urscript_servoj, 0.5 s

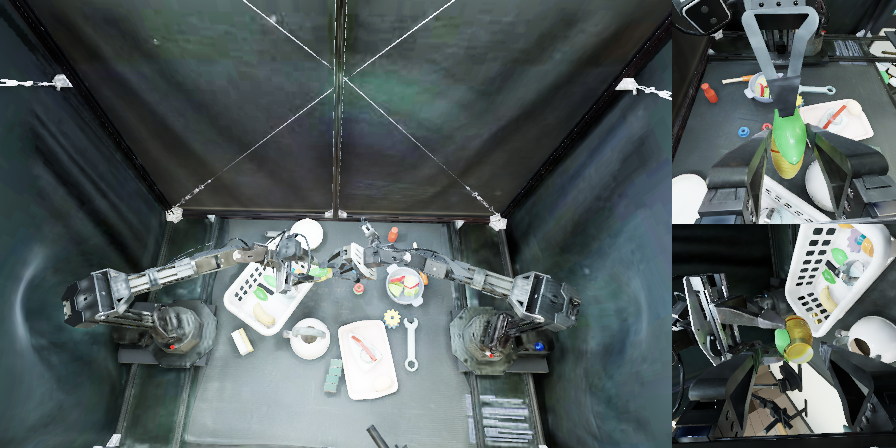R joints -25 -7 19 52 27 33, 124 14 287, 1 88 -48, -6 -48 -88, 60. L joints 27 -16 28 -51 29 57, 119 46 284, -1 -88 -47, -100 -2 5, 32. Camera -228 1 1248, 45 0 -89, 2 -100 1
servoj([-0.4352, -0.1151, 0.3400, 0.9141, 0.4633, 0.5796]) # right
rq_move(5) # right
servoj([0.4628, -0.2801, 0.4933, -0.8922, 0.5001, 0.9938]) # left
rq_move(120) # left

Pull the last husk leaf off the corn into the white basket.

servoj([-0.4300, -0.1132, 0.3273, 0.8676, 0.4759, -0.3089]) # right
rq_move(0) # right
servoj([0.4609, -0.2813, 0.4865, -0.8906, 0.4965, 0.9902]) # left
rq_move(255) # left
